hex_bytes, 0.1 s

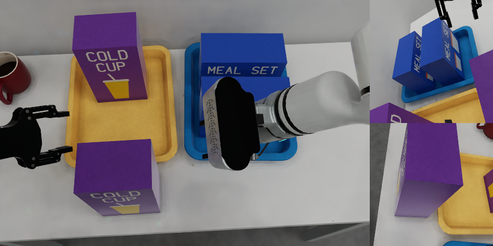R 42 528 217, -41 89 21, -7 -26 96, 50. L -199 496 215, 60 66 45, 4 54 -84, 51. Camera 772, 0 91 42, 100 0 0

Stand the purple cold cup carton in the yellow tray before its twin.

89B7C07F78018107F43147BA8757B981E81B7F5328
